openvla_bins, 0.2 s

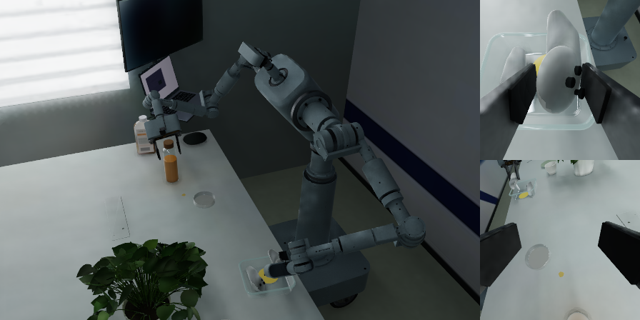R -318 -29 2047, 28 90 -33, -96 28 -4, 88. L 145 398 1675, -15 23 96, 97 -13 19, 50. Base. Head 0 60. Camera 1373, 0 -83 -56

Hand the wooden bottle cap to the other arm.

121 106 151 93 130 131 255 128 128 128 128 128 128 22 128 128 128 128 128
